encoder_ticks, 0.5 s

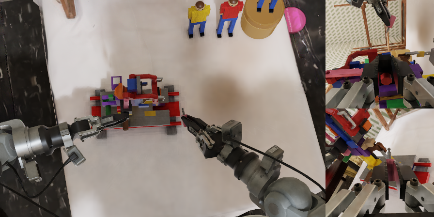R joints -91 52 3 104 53 13 -5, 359 -90 153, 80 51 -31, 29 -80 -53, 12. L joints 8 -48 84 -62 62 -27 -67, 393 51 182, 6 -100 -6, 4 7 -100, 16. Camera 107 33 1359, 23 -6 -97, -25 -97 0
1013,2636,2082,3234,2647,2194,1992,12,2136,1502,3009,1342,2751,1741,1287,16

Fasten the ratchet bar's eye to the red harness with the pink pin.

972,2621,2099,3416,2782,2059,2105,0,2137,1502,3008,1343,2751,1741,1287,0
